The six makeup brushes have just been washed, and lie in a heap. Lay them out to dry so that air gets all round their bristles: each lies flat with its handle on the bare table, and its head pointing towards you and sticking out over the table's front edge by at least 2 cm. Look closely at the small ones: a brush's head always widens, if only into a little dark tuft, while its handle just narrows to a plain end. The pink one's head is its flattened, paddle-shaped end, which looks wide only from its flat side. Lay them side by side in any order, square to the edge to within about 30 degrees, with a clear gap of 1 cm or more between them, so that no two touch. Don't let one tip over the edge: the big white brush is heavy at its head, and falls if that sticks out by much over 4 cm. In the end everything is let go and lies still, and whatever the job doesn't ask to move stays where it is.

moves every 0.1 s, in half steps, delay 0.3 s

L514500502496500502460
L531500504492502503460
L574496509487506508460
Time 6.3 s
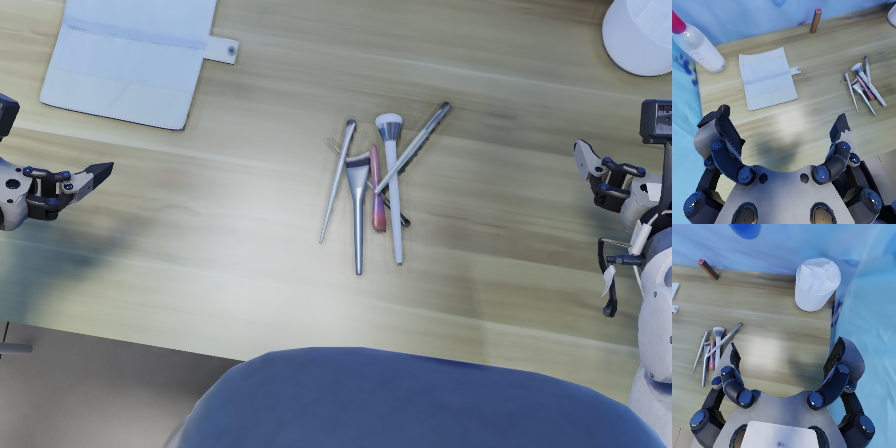C581 R577706306499557582600502500121e566702183 L430703307536557573590498457120e417690185

L600498512479508511460
L631496516475512513460
L637500520474512515460e476514636
L646514521476514515472e479502646
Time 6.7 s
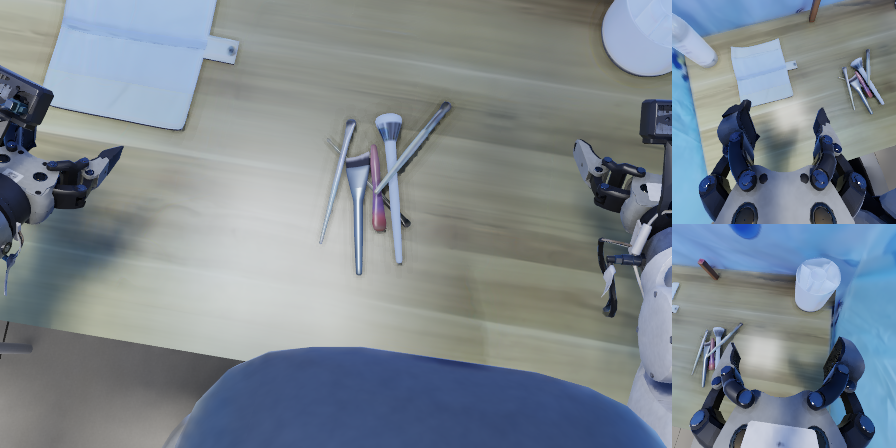C581 R577706306499557582600502500121e566702183 L438705307534566567590498457071e416692192

L637536520474516517485
L639552517472514518495
L625560519473514523500e474418697
L625564519475514525500e534424679
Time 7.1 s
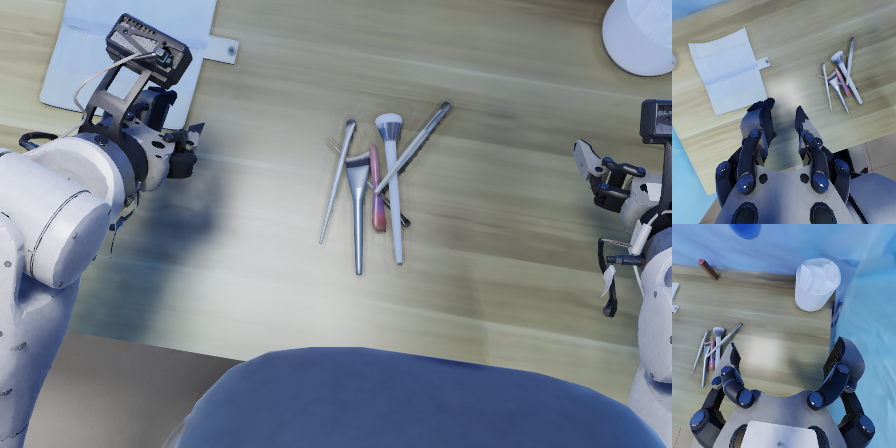C581 R577706306499557582600502500121e566702183 L465708310531581550588497452024e413693218

L624560525477512525500
L630560523475512523500
L633558518472512521500
L623558517476510521500
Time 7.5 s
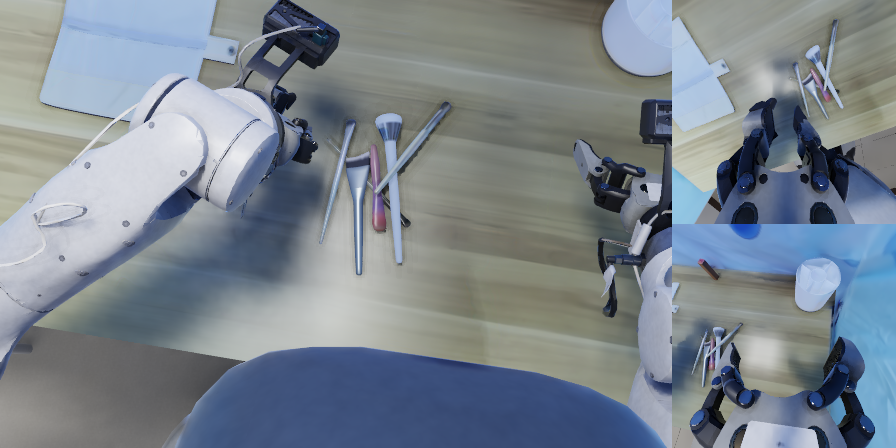C581 R577706306499557582600502500121e566702183 L492721313522593530584498446021e414681252

L615560516478508519500
L582558510484504514500e635448516
L551552506489502509500e599454504
L515538508497500506500
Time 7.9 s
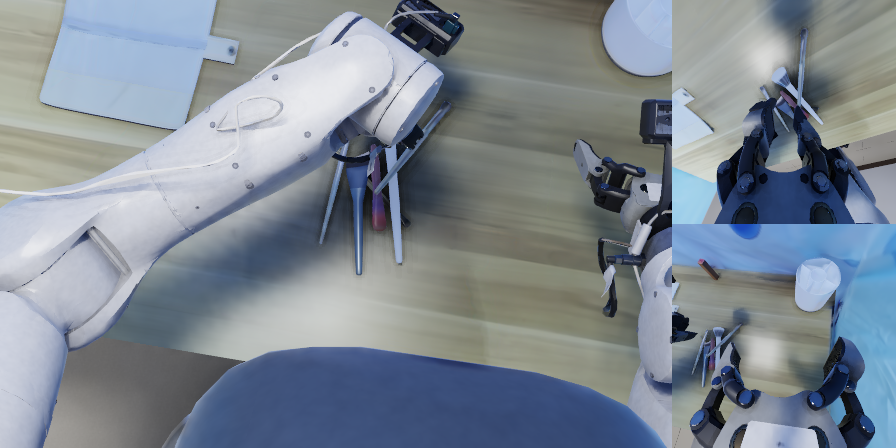C581 R577706306499557582600502500121e566702183 L517734316510599511580499440021e442673267

L504524502
L498510500
L500504498
hold
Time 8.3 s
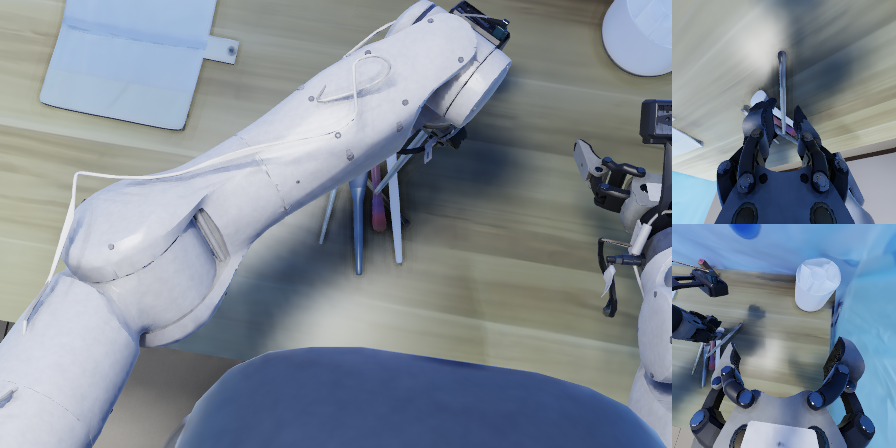C581 R577706306499557582600502500121e566702183 L526744318505600504579499439021e461666268

hold
L500506498498502502500
L500512496498504504500
L500522500
L502532502
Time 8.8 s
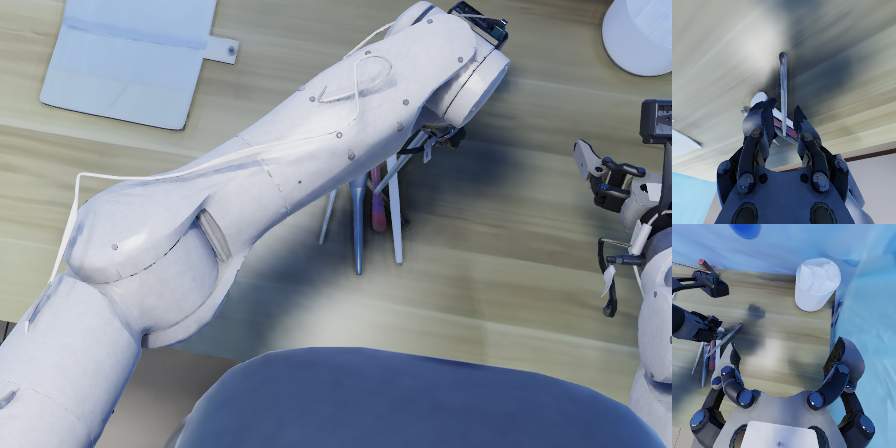C581 R577706306499557582600502500121e566702183 L526745318504600504579499439021e462666268

L500538502
L500538500
L498528498
L498516500
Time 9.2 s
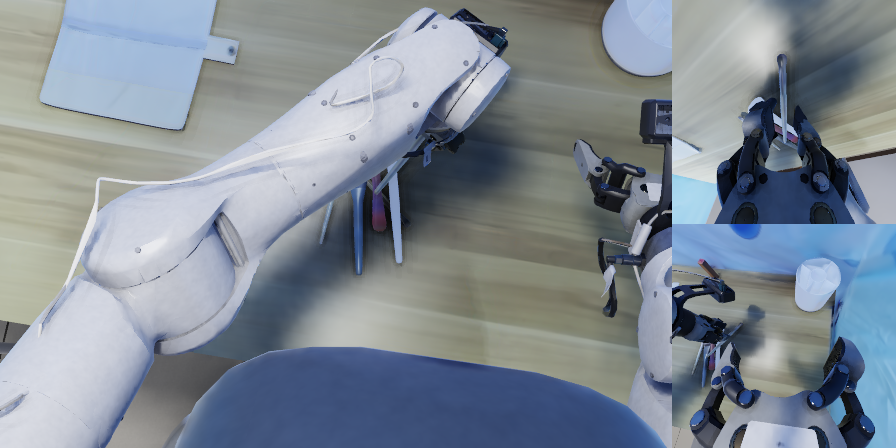C581 R577706306499557582600502500121e566702183 L527750318503600504578500437021e465665266

L500506500
hold
hold
hold
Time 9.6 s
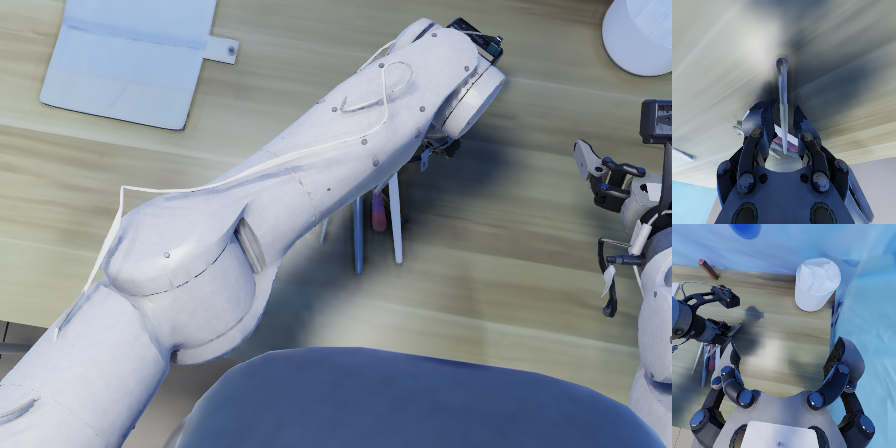C581 R577706306499557582600502500121e566702183 L526755317503600503578500437021e469665265

L502498502500500500479
L502498502500500500479
L502500500500500498490
L500500500500500498493
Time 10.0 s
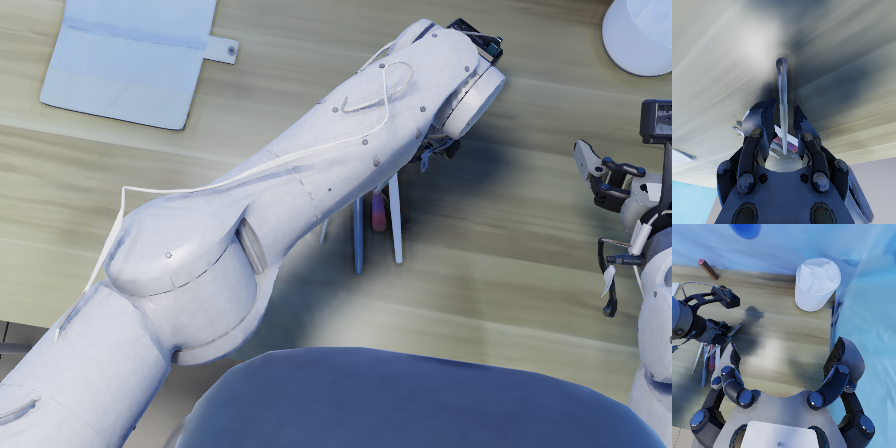C581 R577706306499557582600502500121e566702183 L526755317503600503578500437016e469665265

L498502500498500500493
L498502500498500500493
L502490500
L500480500
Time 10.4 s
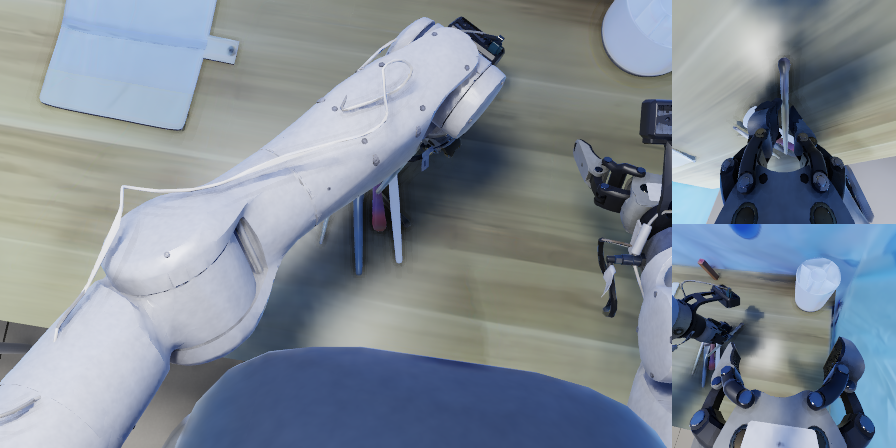C581 R577706306499557582600502500121e566702183 L526755318503600503578499437008e469664265

L500462500
L498448500
L500456502
L500468504
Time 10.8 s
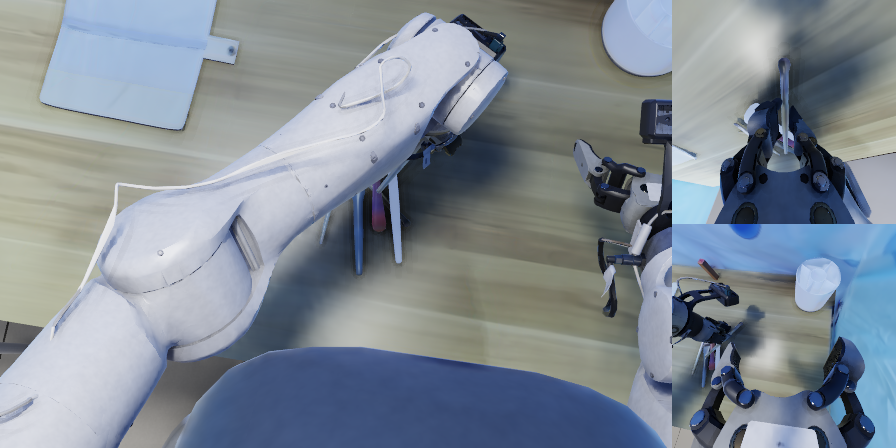C581 R577706306499557582600502500121e566702183 L527752317503600503578499437008e468664266

L500484504
L500494504
Le497492506
Le497492506
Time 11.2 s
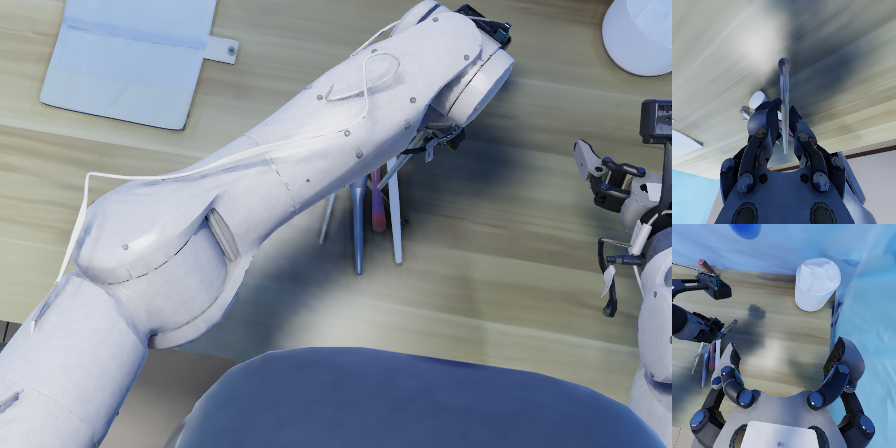C581 R577706306499557582600502500121e566702183 L527744317503600502578499437008e463665268

L495498507
L497498504
hold
hold
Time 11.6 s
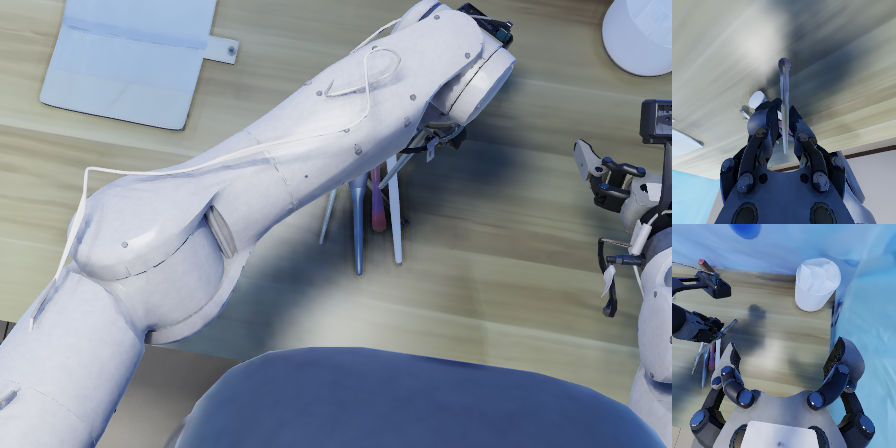C581 R577706306499557582600502500121e566702183 L527744317504600503578499437008e463664268

hold
hold
hold
hold
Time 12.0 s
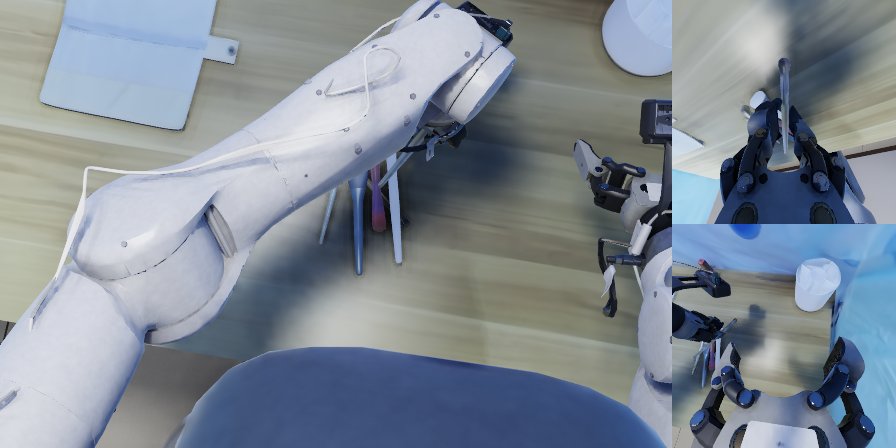C581 R577706306499557582600502500121e566702183 L527744317504600502578499437008e463664269

hold
L495500493502508500493
L492500485502516500493
L484504464502538498493
L476504449502558498493
L466504436502570498493e415512512
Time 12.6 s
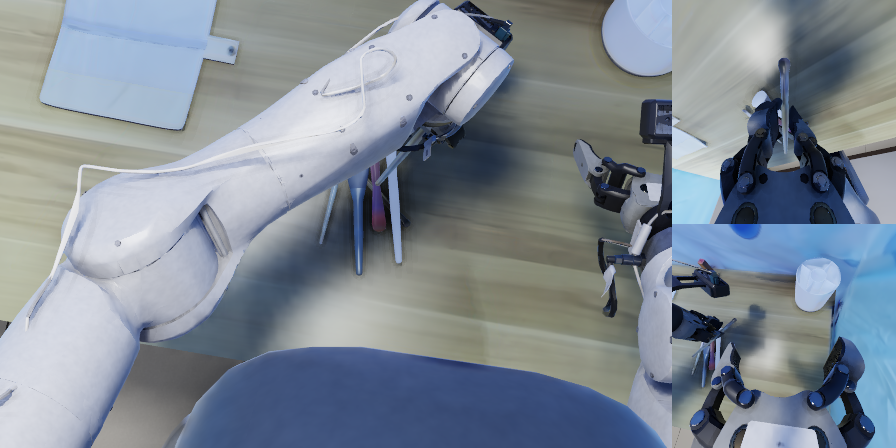C581 R577706306499557582600502500121e566702183 L526743317504600503576499435008e460664269

L466502432502574496493e413500515
L462500432503576496493
L464500432503576496493
L465500428502578496493
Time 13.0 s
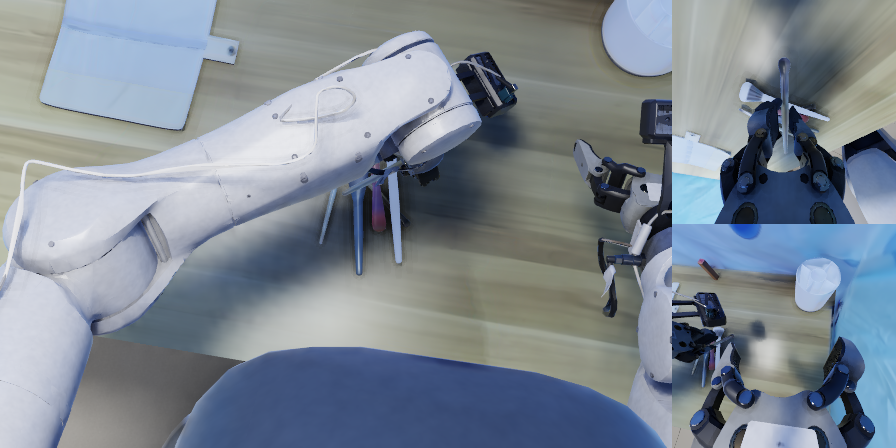C581 R577706306499557582600502500121e566702183 L521744306507600502542499409008e447668270

L463502428500578496493e443476511
L463502430498576496493e449470512
L462498434500576496493
L464498434500576496493
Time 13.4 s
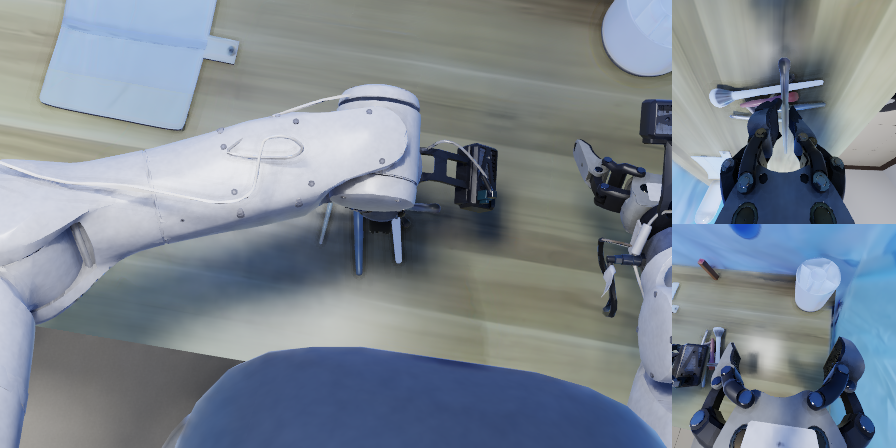C581 R577706306499557582600502500121e566702183 L514744292511599498486499401008e433666272

L464500432498576496493
L464500432496576497493
L464500432496576497493e492432531
L464498432496576497493e521382556
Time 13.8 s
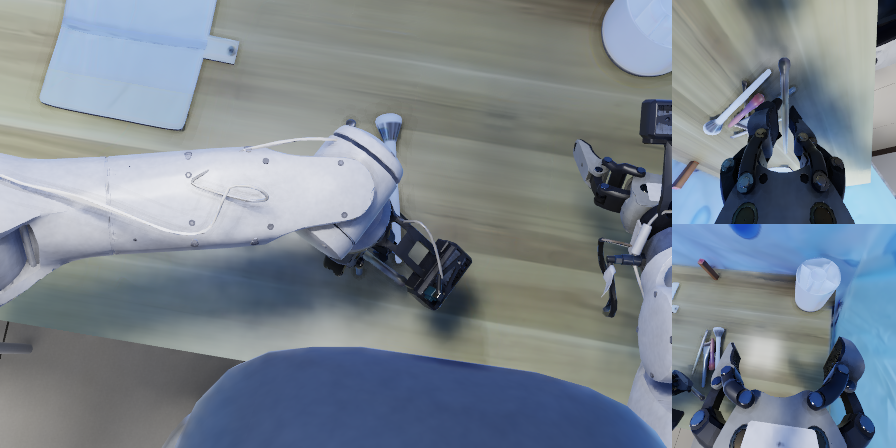C581 R577706306499557582600502500121e566702183 L507744278511599490435500424008e424661274

L453496441500580500493
L455504443500576502493
L460512438496572502493e549444520
L472526453498554502493e554464514
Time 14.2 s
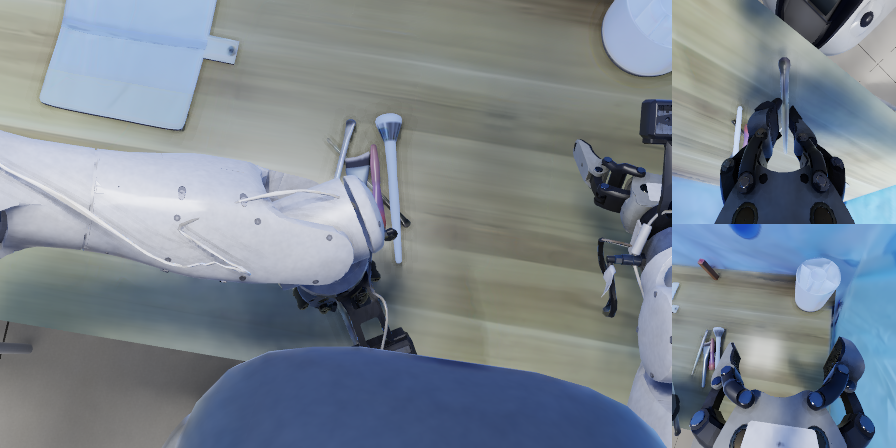C581 R577706306499557582600502500121e566702183 L500744263507598481405501468008e424649279

L480540470500536502493
L490548485500518502493
L497550494e542504501
L499538494e542494501
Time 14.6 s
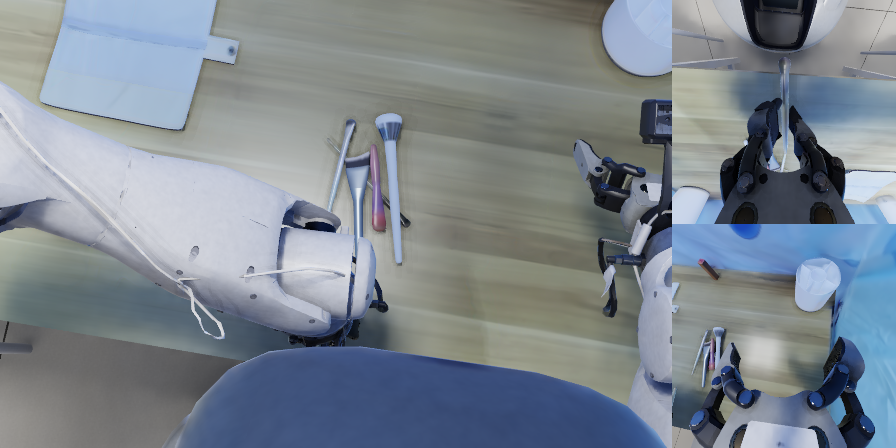C581 R577706306499557582600502500121e566702183 L492747253498598479401500511008e432638283

L496524500
L500510504500502500514
L502504498500500500513e510494501
L502500496500500500510
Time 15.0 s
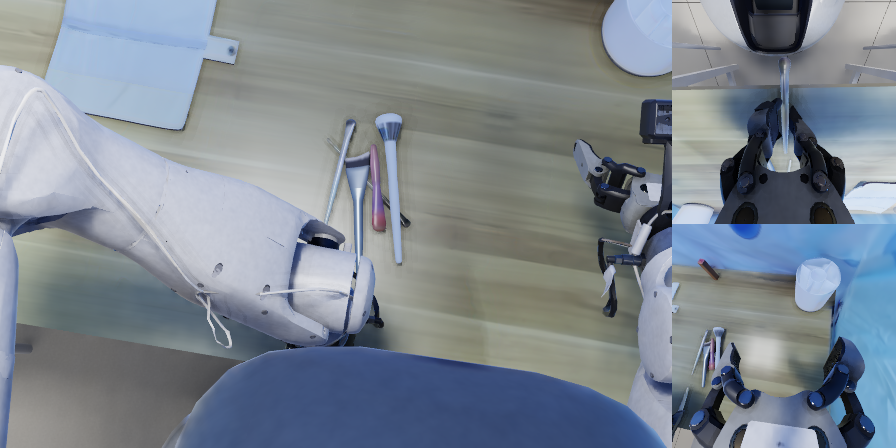C581 R577706306499557582600502500121e566702183 L491755251496598479401500516008e439639283

hold
hold
L503500496
L503500496
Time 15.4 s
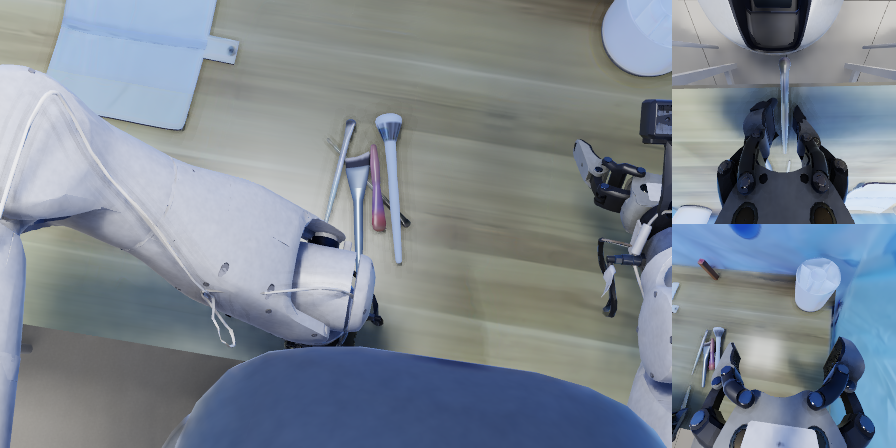C581 R577706306499557582600502500121e566702183 L491756252496598479401499516019e441638283

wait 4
L500490500
L500482500
L501462508e511450505
L504448514e515432504
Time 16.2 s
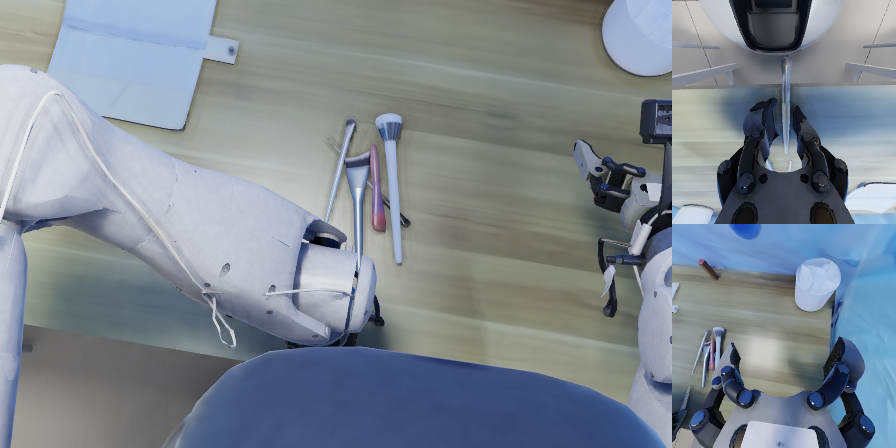C581 R577706306499557582600502500121e566702183 L492756252496598479401499516019e441638283

L513458541506498499500
L523474560508494499500
L541488590512488499500e532470496
L552494611514486498500e544476495
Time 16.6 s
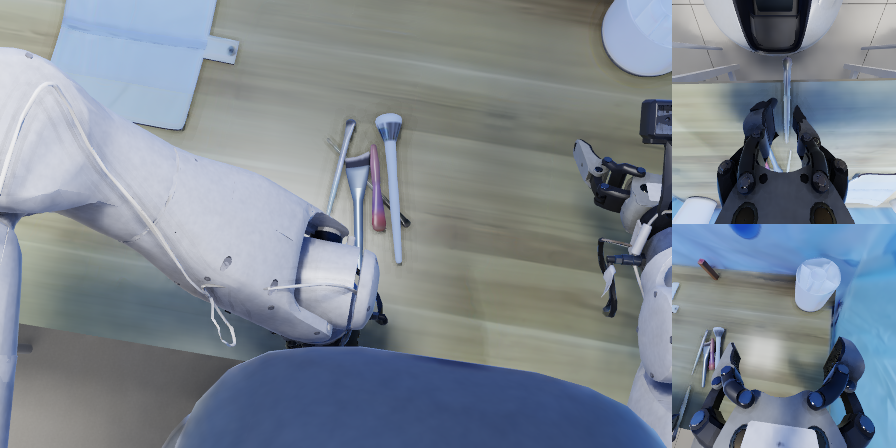C581 R577706306499557582600502500121e566702183 L492749252496598478401500516019e443630284

L554498626516486500500
L553500624516486500500
L555500622516486500500
L555500618514486498500
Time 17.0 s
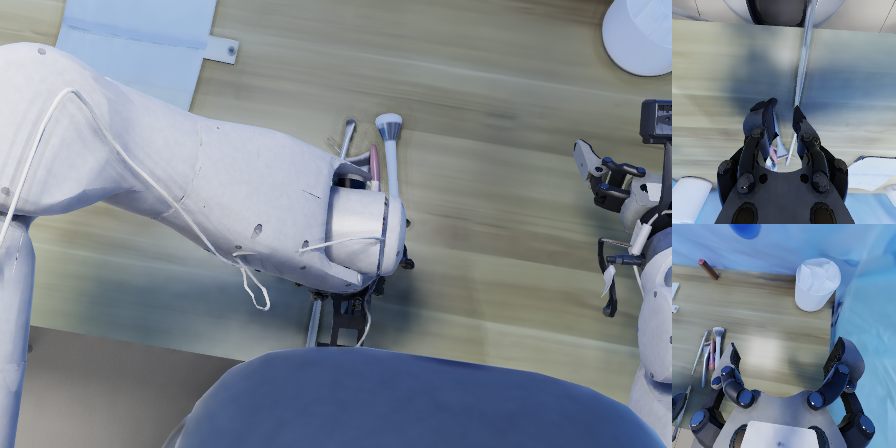C581 R577706306499557582600502500121e566702183 L501746269498599485400500508019e449625283

L549502609512486499500e556516483
L542504600512488501500e558520481
L529510569510492503500
L517518544506494501500
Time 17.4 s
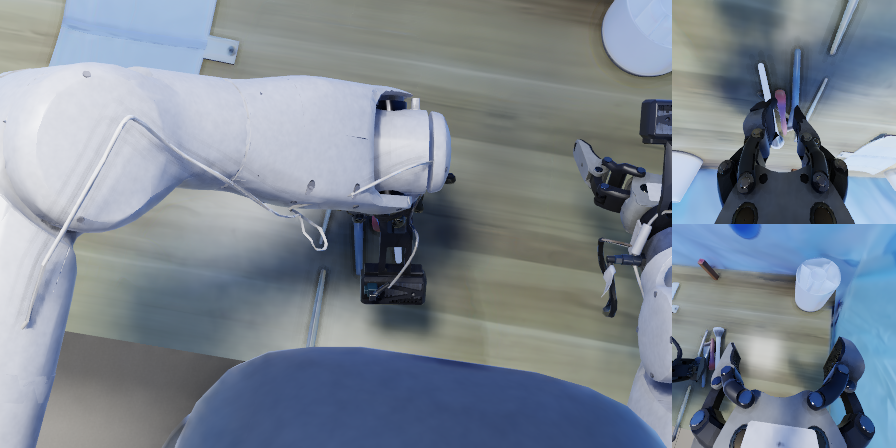C581 R577706306499557582600502500121e566702183 L512747293500600494400500499019e457628281

L504520518
L499516508
L498508502
hold
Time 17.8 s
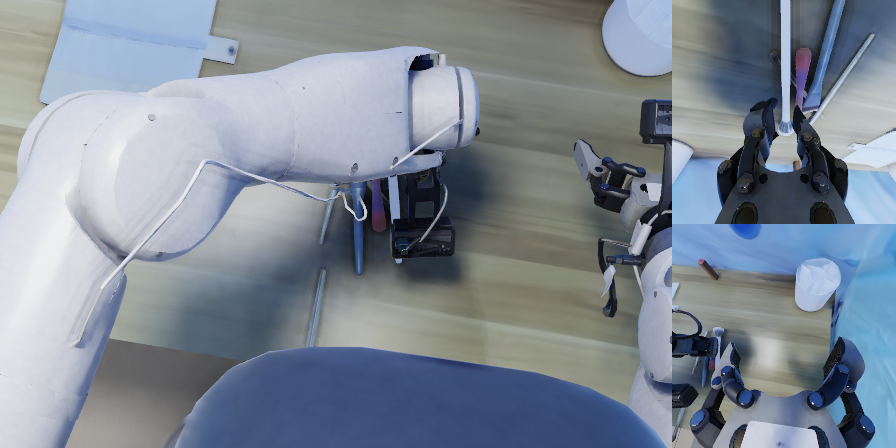C581 R577706306499557582600502500121e566702183 L517749304500600499400500494019e465632279

hold
L500500504
hold
hold
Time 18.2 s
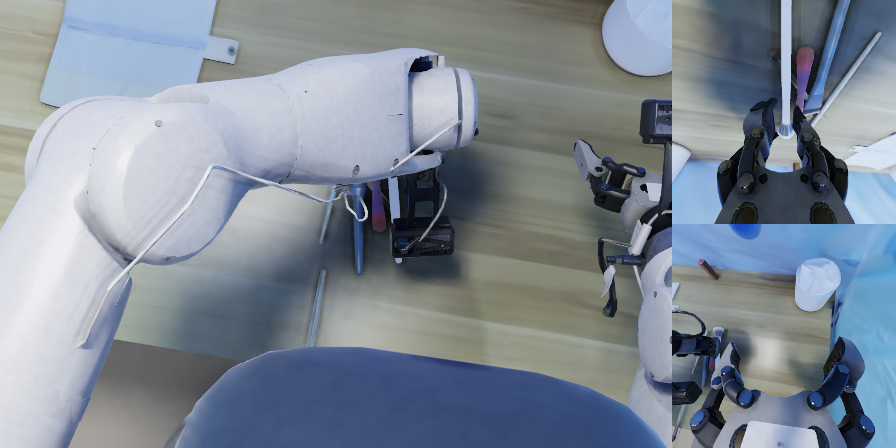C581 R577706306499557582600502500121e566702183 L517750305500600499400500493019e465634278

hold
L498502504
L497504508
L499516508
L498526504
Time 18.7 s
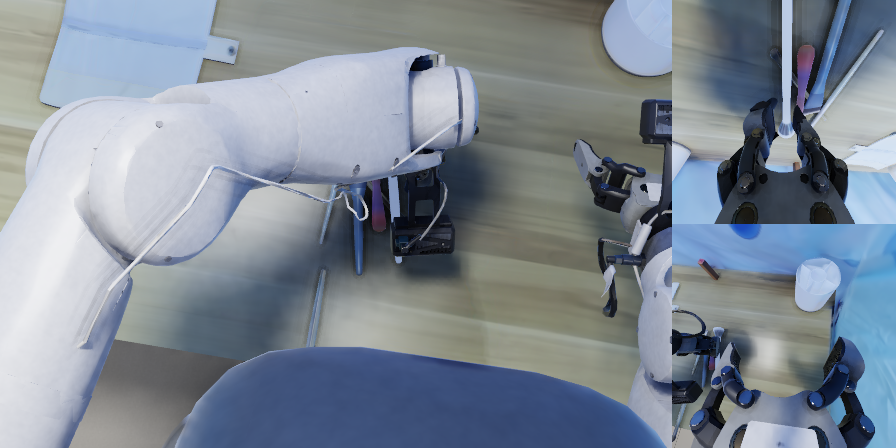C581 R577706306499557582600502500121e566702183 L517750305500600499400500493019e466634278

L500526500
L500520500
L500510500500502500481
L500504500500502500481
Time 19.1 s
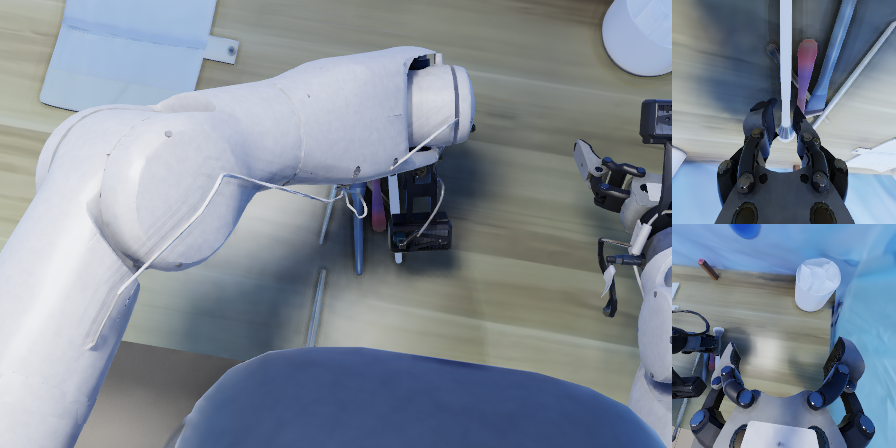C581 R577706306499557582600502500121e566702183 L517753306500600499400500493019e466636277

L502500500500500500491
L502500500500500500491
L500500500500500500491
L500492500
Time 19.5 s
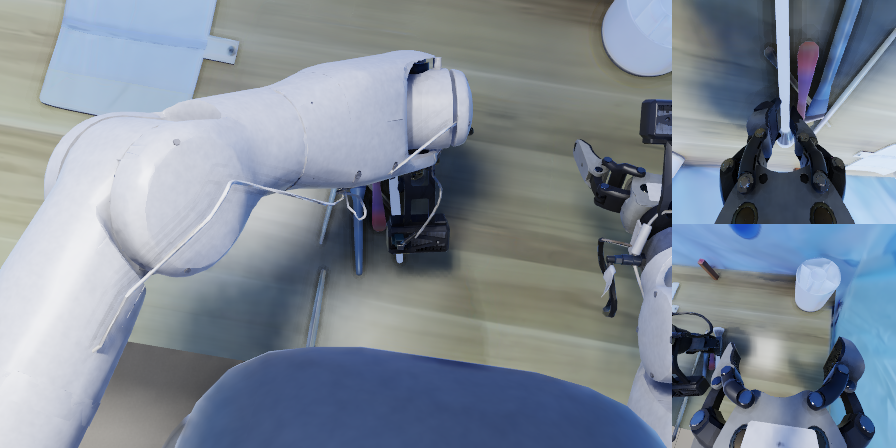C581 R577706306499557582600502500121e566702183 L517756306500600499400499494010e467639277

L500482500
L500462502
L500448504
L500454504
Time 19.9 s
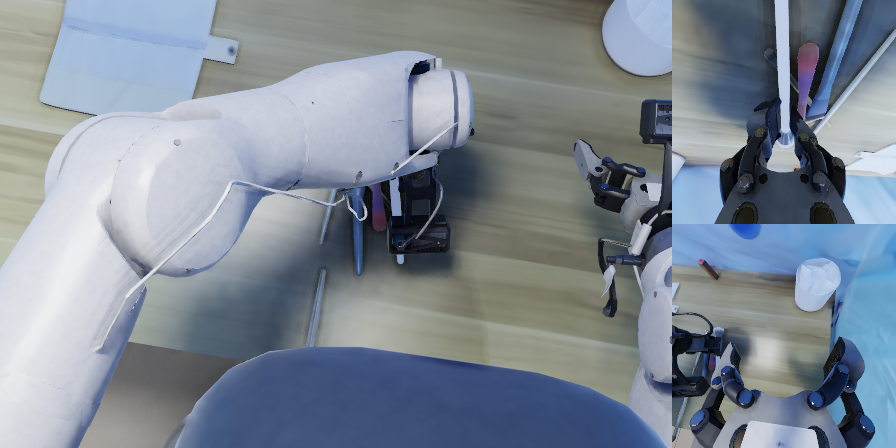C581 R577706306499557582600502500121e566702183 L517755306499600499400499494010e467638277

L500466504
L500484500
L500492502
hold
